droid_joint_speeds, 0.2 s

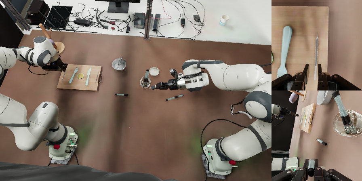R joints 26 11 12 -139 107 133 -73, 360 -70 167, -2 89 -45, 23 -43 -87, 14. L joints 73 27 -58 -132 39 141 166, 497 660 75, -1 1 -100, -3 100 1, 21. Camera -146 23 1168, 43 3 -90, 8 -100 1

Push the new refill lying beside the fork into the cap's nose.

[0.00, 0.00, 0.00, 0.00, 0.00, 0.00, 0.00, 1.00, 0.25, 0.26, -0.18, 0.01, 0.42, -0.07, -0.08, 0.77]
